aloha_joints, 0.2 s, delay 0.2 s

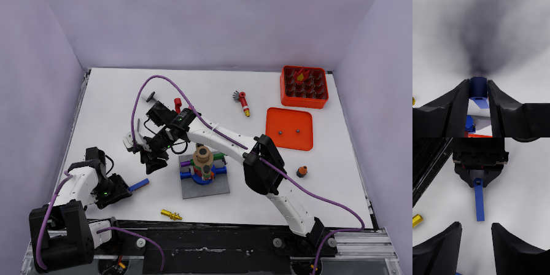R joints 55 135 123 -46 -48 -50, 218 208 136, -42 71 -57, 86 51 0, 34. L joints 12 69 28 -49 5 -108, 170 291 23, 4 -8 -100, 87 49 -1, 20. Camera -166 15 965, 51 0 -86, 0 -100 0
[0.202, 1.196, 0.495, -0.852, 0.092, -1.892, 0.23, 0.964, 2.351, 2.138, -0.807, -0.844, -0.870, 0.39]

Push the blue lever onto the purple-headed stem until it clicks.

[0.242, 1.220, 0.659, -0.983, 0.098, -1.855, 0.00, 0.964, 2.351, 2.138, -0.807, -0.844, -0.870, 0.40]
